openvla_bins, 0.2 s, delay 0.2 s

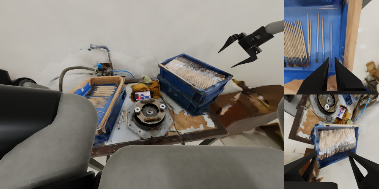R 401 -172 468, -41 43 81, -49 -85 20, 89. L -362 96 480, 27 76 59, -15 64 -75, 16. Base. Camera 607, 0 -70 -71

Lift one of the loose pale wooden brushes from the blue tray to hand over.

128 128 128 128 128 128 253 128 131 132 127 127 129 47 128 128 128
